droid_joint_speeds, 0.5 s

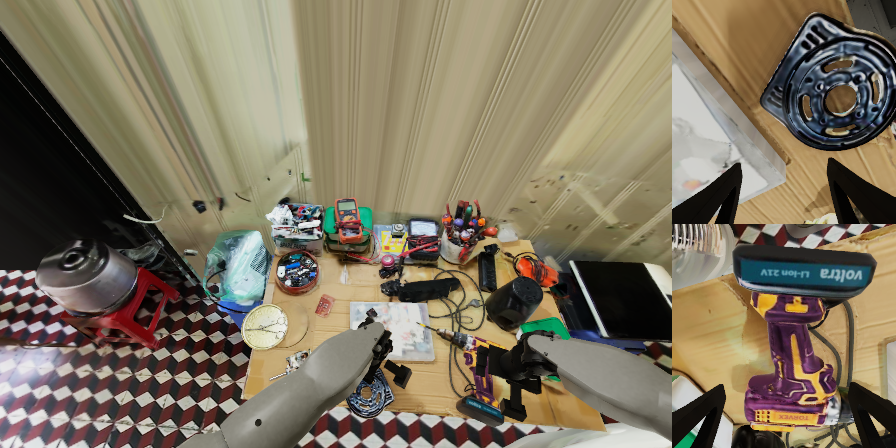R joints -12 -65 60 106 58 21 55, 326 -324 108, 1 0 -100, 33 94 0, 90. L joints 10 20 -54 -91 -67 17 80, 363 -9 72, 0 -1 -100, -83 56 0, 61. Torso joints -275. Base. Camera 159 63 936, 62 1 -79, 0 -100 -2

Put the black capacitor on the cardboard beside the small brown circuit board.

[0.00, 0.00, 0.00, 0.00, 0.00, 0.00, 0.00, 0.00, 0.28, -0.05, -0.10, 0.22, 0.12, -0.31, 0.00, 0.31, 0.000, 0.000, 0.000, 0.000]
